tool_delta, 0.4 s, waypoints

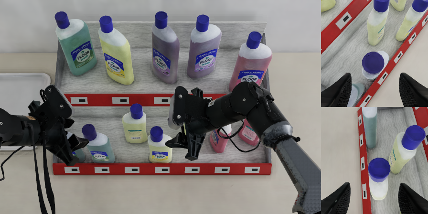R 28 754 349, -63 77 7, 12 1 99, 55. L -189 734 334, 45 82 35, 60 0 -80, 55. Camera 967, 0 88 48, 100 0 0

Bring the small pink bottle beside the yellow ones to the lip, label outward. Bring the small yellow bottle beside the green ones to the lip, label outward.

R478512477462501544501 L528498521491504511501
